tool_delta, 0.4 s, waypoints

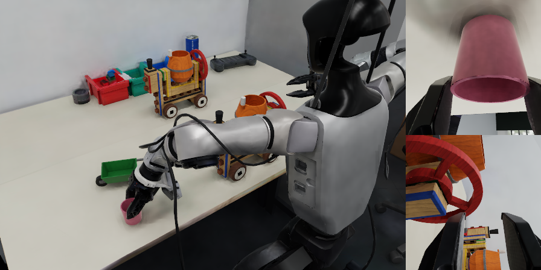R 238 416 826, -96 7 -29, -11 -98 15, 26. L -170 581 552, -49 86 -11, 23 0 -97, 47. Camera 625, 0 57 82, 100 0 0

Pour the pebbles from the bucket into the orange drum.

R500500500500500500501 L500500500500500500515
